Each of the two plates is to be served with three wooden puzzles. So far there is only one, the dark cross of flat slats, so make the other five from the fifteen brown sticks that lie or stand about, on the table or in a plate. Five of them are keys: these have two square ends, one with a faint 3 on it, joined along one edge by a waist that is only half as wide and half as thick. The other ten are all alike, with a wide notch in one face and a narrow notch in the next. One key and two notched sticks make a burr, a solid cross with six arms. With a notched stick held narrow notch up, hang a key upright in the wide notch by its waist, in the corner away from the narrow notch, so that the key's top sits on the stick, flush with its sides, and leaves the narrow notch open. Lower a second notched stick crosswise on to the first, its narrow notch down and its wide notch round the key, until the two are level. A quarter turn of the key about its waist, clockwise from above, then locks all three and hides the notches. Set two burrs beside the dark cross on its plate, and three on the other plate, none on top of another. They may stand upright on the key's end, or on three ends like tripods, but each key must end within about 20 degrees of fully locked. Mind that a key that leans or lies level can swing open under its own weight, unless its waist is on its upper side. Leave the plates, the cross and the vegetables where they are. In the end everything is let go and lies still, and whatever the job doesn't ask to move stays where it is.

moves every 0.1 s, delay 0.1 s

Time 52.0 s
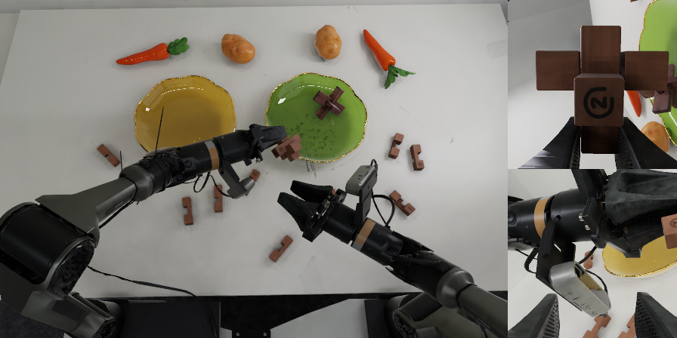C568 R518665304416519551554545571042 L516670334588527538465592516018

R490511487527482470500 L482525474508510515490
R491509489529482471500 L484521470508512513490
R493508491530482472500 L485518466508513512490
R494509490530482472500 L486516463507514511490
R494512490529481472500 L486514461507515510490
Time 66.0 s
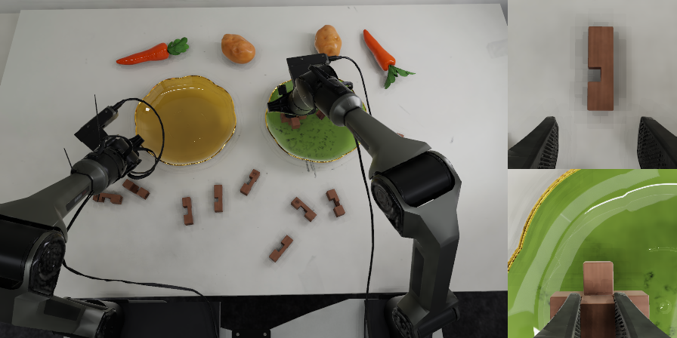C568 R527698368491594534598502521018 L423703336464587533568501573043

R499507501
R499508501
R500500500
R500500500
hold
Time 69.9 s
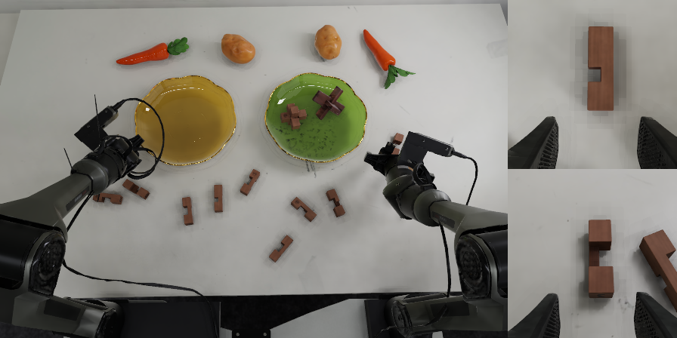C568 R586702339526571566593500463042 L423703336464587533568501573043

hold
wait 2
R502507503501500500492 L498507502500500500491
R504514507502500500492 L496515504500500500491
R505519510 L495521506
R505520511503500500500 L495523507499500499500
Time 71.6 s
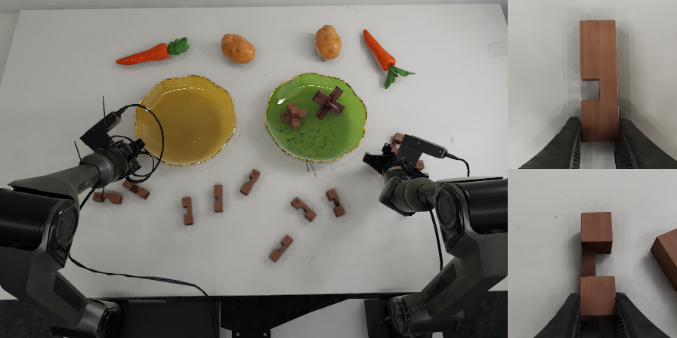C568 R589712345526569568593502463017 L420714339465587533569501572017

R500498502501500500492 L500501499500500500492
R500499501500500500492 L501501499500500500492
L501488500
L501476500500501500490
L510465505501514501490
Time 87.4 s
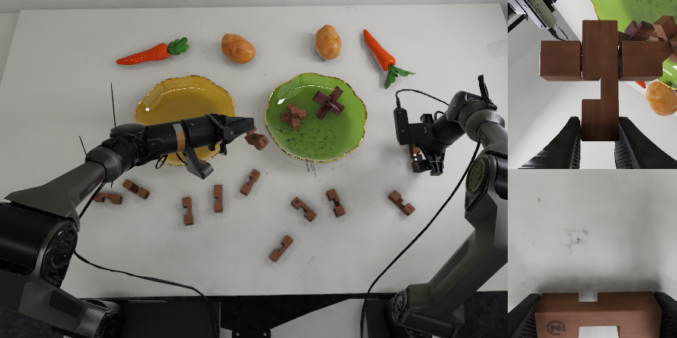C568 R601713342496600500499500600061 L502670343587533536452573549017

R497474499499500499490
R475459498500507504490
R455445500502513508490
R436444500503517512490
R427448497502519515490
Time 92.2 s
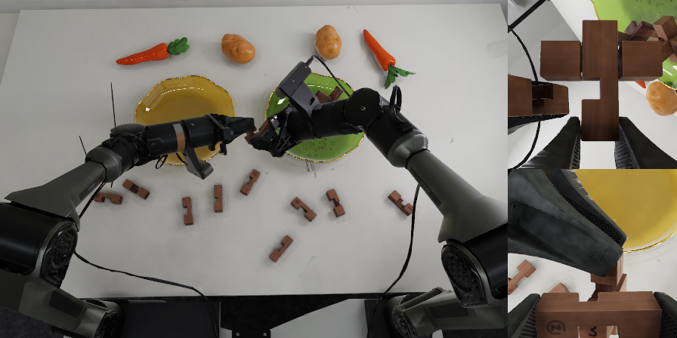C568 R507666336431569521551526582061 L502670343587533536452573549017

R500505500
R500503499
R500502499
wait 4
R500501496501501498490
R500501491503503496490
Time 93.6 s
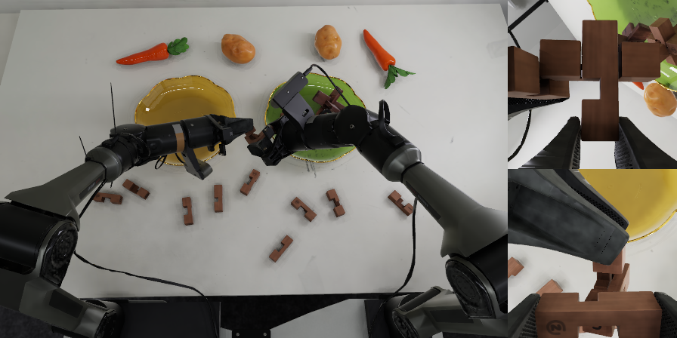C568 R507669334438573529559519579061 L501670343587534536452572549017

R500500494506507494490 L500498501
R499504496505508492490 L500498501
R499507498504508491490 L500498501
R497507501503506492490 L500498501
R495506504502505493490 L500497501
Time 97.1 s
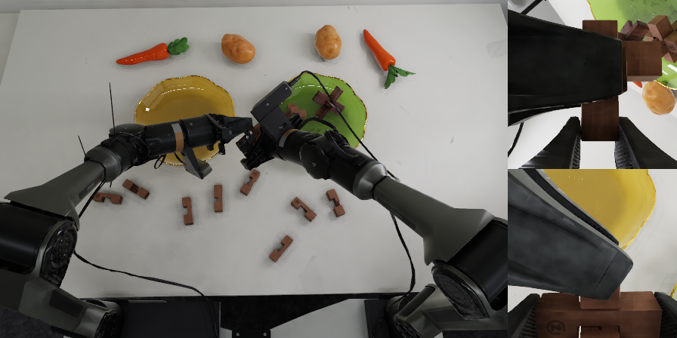C568 R502676340450571549570500571061 L501670343587534537451572549017

L502498499
L502499499
L501499499
L501499499
L501499499
L501499499
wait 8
R501499499
R501497498
R501497498500501500526
R501498498500501500526
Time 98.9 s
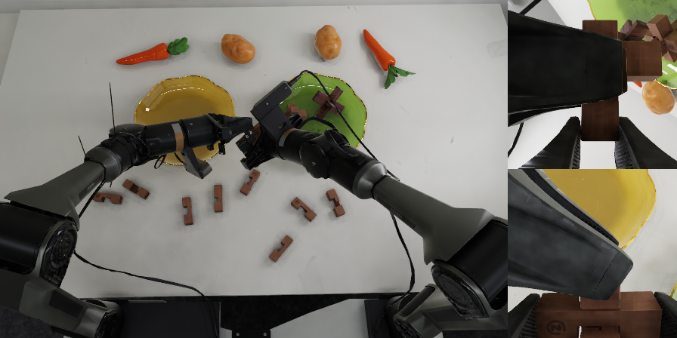C568 R502676340450571549570500571068 L501670343587533536452573549017

R501497498500501500518
R501497499 L495502506
R501497499 L494503506500498502490
R501497499 L495503505
R501496499 L496502505
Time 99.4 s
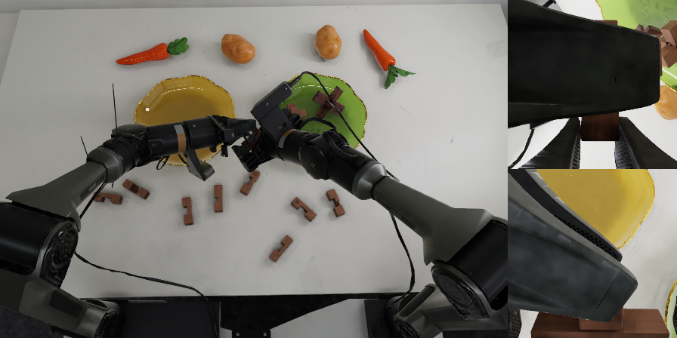C568 R502676339451572549571501570086 L503669341588532534454573550017

R504493496 L497502504
R506490494 L498502503
R511486489 L499502501
R514484485 L499501500
R519481479497501500484
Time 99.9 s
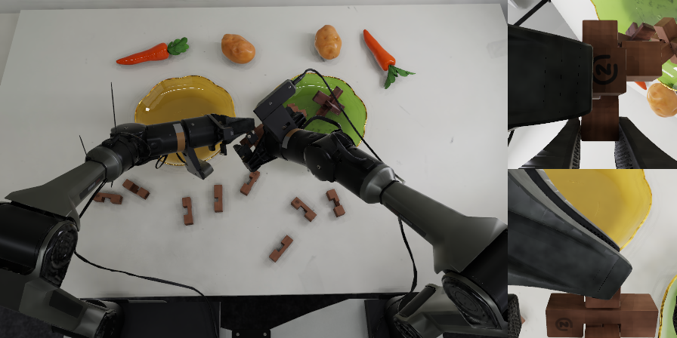C568 R504671337450571550570500571086 L502670342587533535452573549017

R522478476495502500484
R517489475483509504475 L499502496498499500490
R512501476473516508482 L498503493497499499490
R504509478465521510474 L495506485494499499490
R499509478463524511482 L493509478491498499490
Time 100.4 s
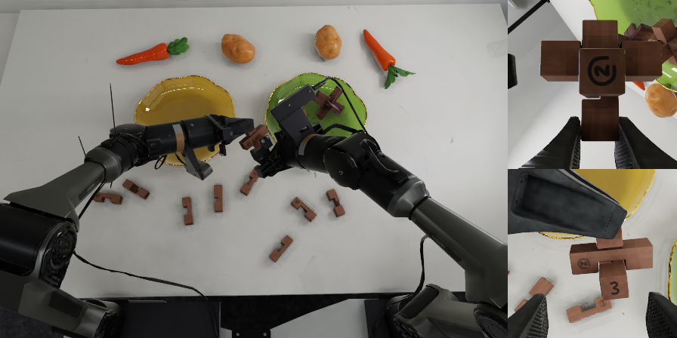C568 R510665327451578539578519559046 L501670341587534535452573548017

R495508478462524510491 L490512470488497498490
R494511477461524508500 L489514465486497498490
R495513476461524507500 L487516462484497498490
R495513474461525507500 L487515461484497498490
R495515474461525507500 L487515461484497498490
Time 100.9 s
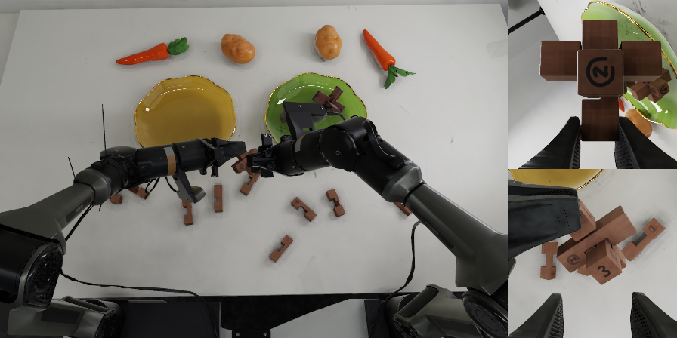C568 R508667318451586516587546518037 L497675330586539533451580533017

R495516474461525508500 L487515460484497498490
R494515476461525509500 L486516459483497498490
R494515475461525509500 L486516459483498498490
R493514476460524508500 L489514463485499498490
R492512477459524508500 L491512467487499498490
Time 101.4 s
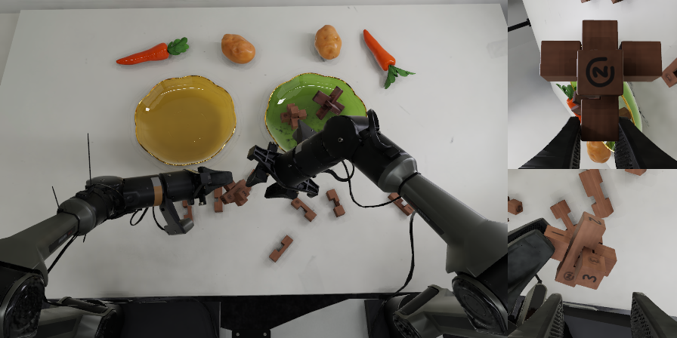C568 R506671308442581492577551463037 L490681315584545530450586512017

R486516480466519507500 L494508473490499498490
R480521482474515505500 L496506478492500498490
R485517488484509503500 L499504485494501498490
R491512494491505501500 L501502489496501498490
R496507498496503500500 L501501492498501498490
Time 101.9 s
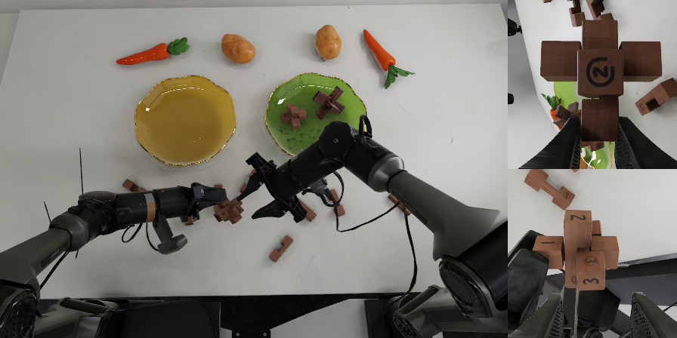C568 R500676301434571477563537431037 L488684309584547527450587502017

R498506499497502500500 L501501492
R499506500497502500500 L502500493
R500506500497501500500 L502500493
R500506499 L501499495
R500504499 L501499497
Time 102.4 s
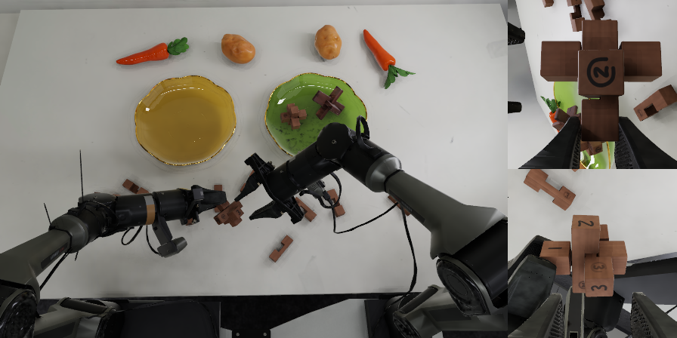C568 R500677301433571477562535430037 L488684307584547526451587501017

hold
hold
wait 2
R495505499502500500500
R491510497503499500500
R488514496503499500500
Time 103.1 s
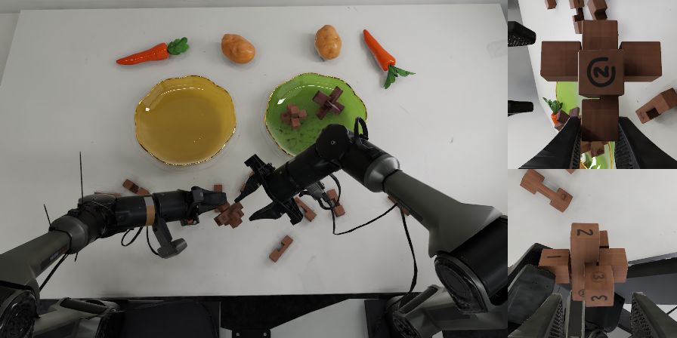C568 R499678301433571477561535429037 L488684307585546526452588501017

R487514495
R490511496502499500500
R492507497
R496504498
R498501499
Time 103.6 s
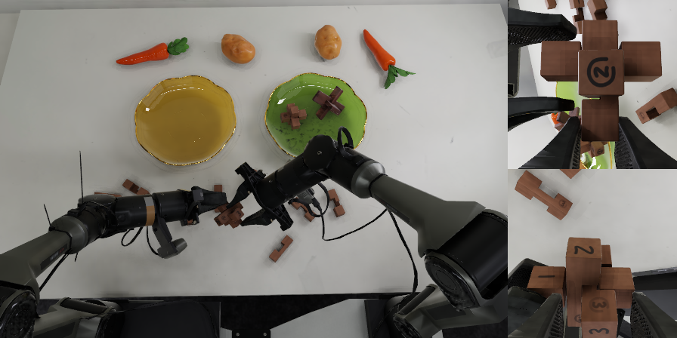C568 R495683300433572479562537431037 L488684307585546526452588501017

R499500499501500500472
R499500499500500500472
R499500499500500500485
R500499499500500500492
R500499499500500500492
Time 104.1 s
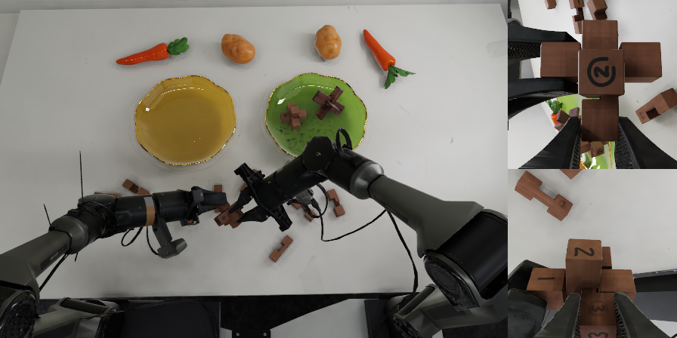C568 R495683300433572479562537431018 L488684306585546526452588501017

R500500500500500500492
R500500500497505500490
R499499500494510500490 L500500500501498500490
R499499500489518501490 L499500500502496500490
R499498500486524501490 L499499501503494500490
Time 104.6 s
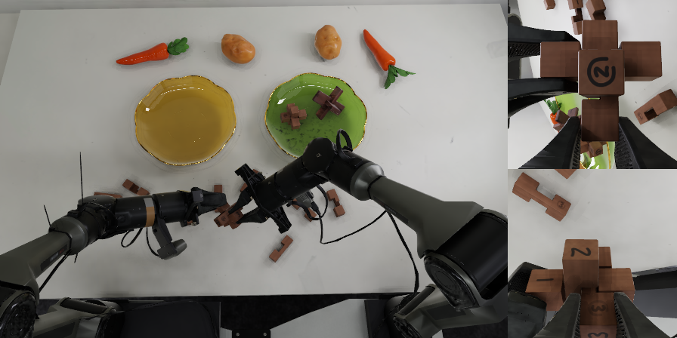C568 R495684299432571480558534426017 L488684306585546526452587501017

R499497501485528501490 L499498500503494500490
R498497501484529501490 L499498500503494500490
R498497502484530502490 L500498500503494500490
R499497503484530502490 L500498500504494500490
R499497503484530502490 L500498500504494500490
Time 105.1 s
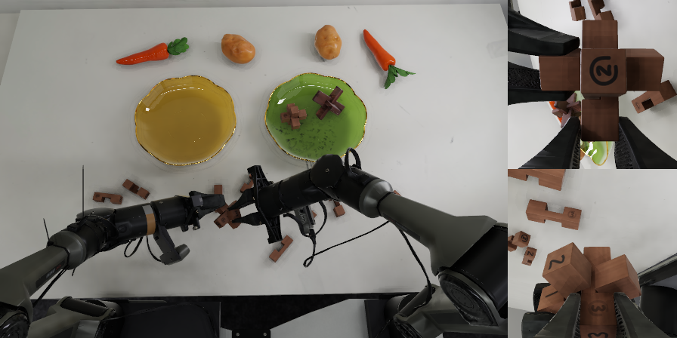C568 R494684299426567493524516404017 L487684306582546535451587501017

R499496503483530502490 L500498500504494499490
R499497504483530502490 L500498500503494499490
R499496504483530502490 L500498499503494499490
R499496504484530502490 L500498499503494500490
R500497504484530502490 L501498499504494499490
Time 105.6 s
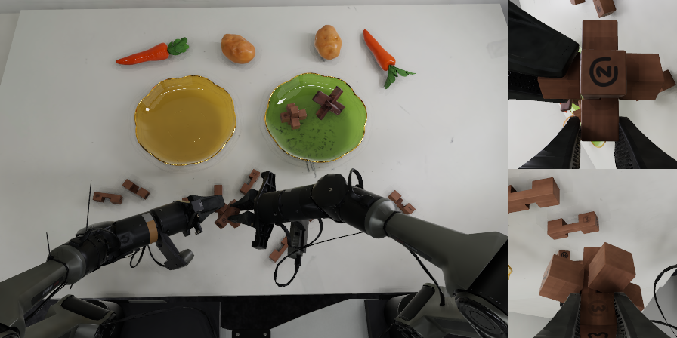C568 R494683299426567509483493402017 L486684305578544544451587500017

R500497504486526502490 L501498499503495499490
R501496504488522502490 L501497499503497499490
R501496504493513501490 L501497499
R501497502498506500490 L502498499
R500497501 L502499499
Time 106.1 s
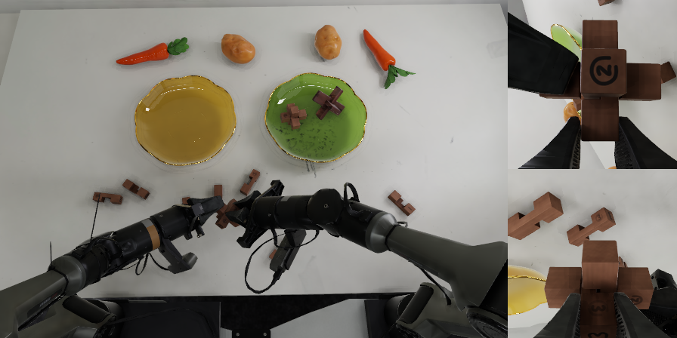C568 R493683300430568519454477414017 L486684305576542550451587500017

R500496502 L502498499
R500496502 L502498500
R500496502 L502498500
R500496502 L501498500
R499496501 L501498500
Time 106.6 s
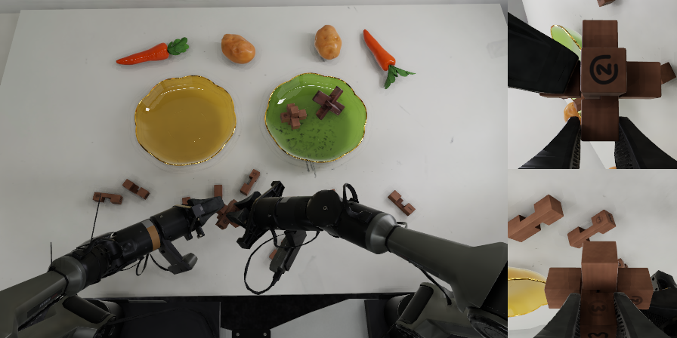C568 R493683300430569519454477414017 L486684305576542550451587501017

R499497501
R499498501
R499498502
R499498501 L501499500500500500527
R499498501 L501499500500500500527
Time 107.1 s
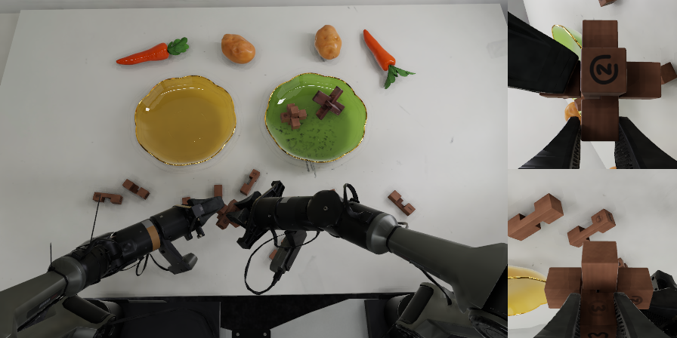C568 R494683300430569520454478414017 L486683305576542550452588501025

L500500500500500501518
L499502501
L499502501
L499503500
L498503500
R501500500 L495501498
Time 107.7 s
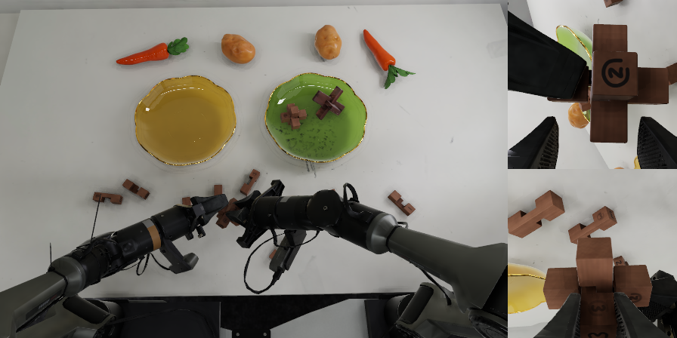C568 R493683300430569520454478414017 L487683305576541550452588501043

R502501501 L492498496
R503502502 L487496492
R504503502 L482496490
R512502513500500499490 L480496495498497502500
R519503523500498497490 L480496501498494503500
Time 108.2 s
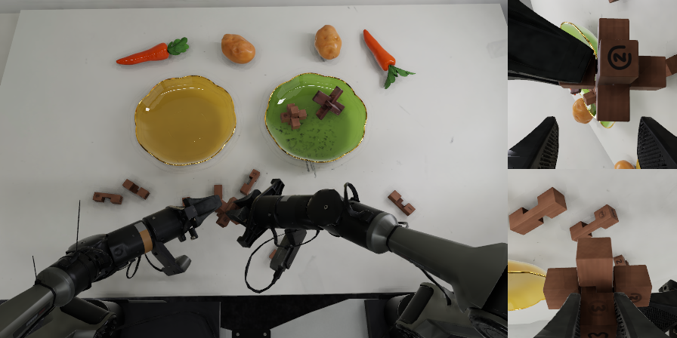C568 R494683301430568521454479414017 L483679303576540551452588503043

R533504534500496492490 L485500525495485505516
R542506541500494488490 L489503547493478508516
R550509546499494484490 L498513550487474511523
R554511548498493482490 L504525540480474513516
R555511548497493482490 L511539514473478515523
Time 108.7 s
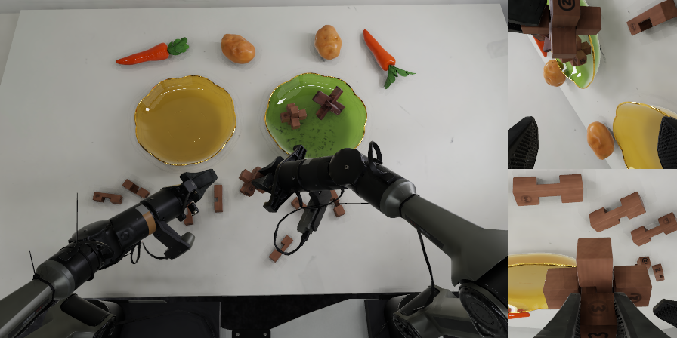C568 R510681321439577520457490410017 L481680317556554563445581480073

R556511548497494482490 L516545494469482516516
R557511548497494482490 L514543491466483516507
R557510548497494482490 L510538496465482516500
R556512547496494482490 L506530508464483513500
R556515546496494482490 L504525518463483509500
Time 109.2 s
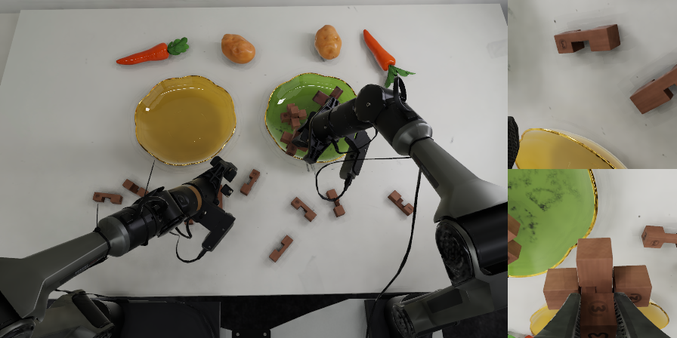C568 R530683342455588517463499407017 L486693319530584546442554439088

R543529533496495486490 L509518521461488502500
R531541520496496490490 L515513520460492495500
R517542506496498495490 L523506516461499487500
R509537502497499498490 L529500513463504480500
R506524500 L525507500469507482500
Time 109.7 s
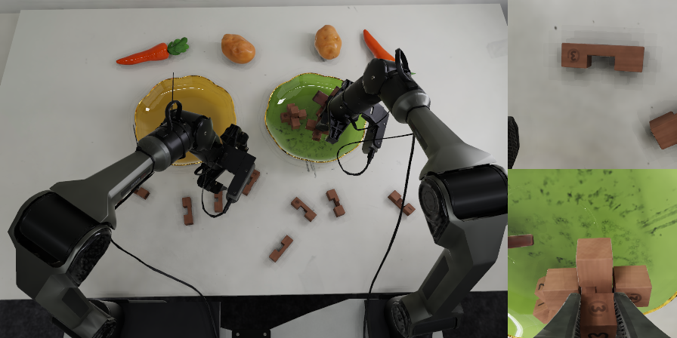C568 R543693354468594513469502405017 L493698330530595503454517413088

R504516498 L521516488475509485500
R503511497 L511515486484506492500
R503510496 L505509489491504496500
R503509496 L502503494496502498500
R503510496497501500490 L501501496498502498500
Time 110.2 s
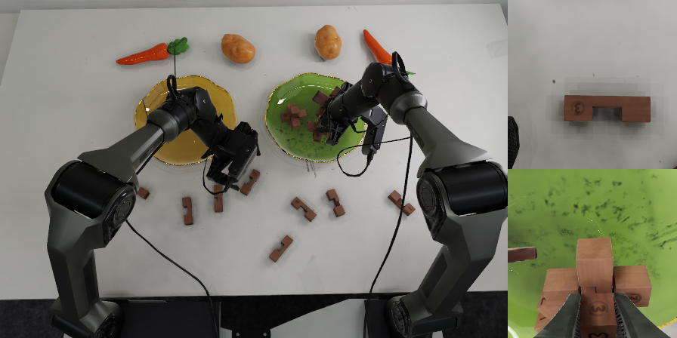C568 R543696354469594513469503405017 L500701329543587478450503413088

R502508497 L500502496498501499500
R501505498 L500502496
R500502499 L500502497
L499502497
L499502498
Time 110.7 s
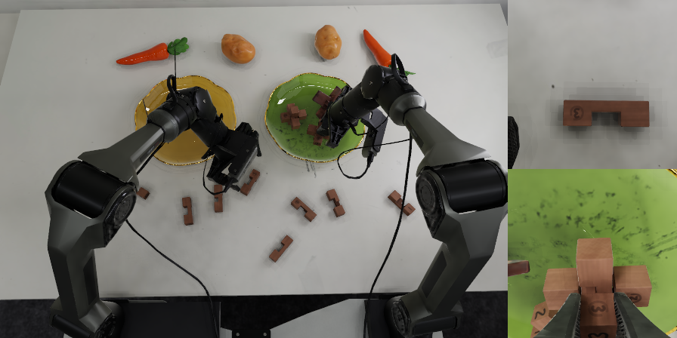C568 R544698353469594511469501405017 L500701328544587477450503414088

hold
hold
R500503500
R500505500
R500508500
R500508500
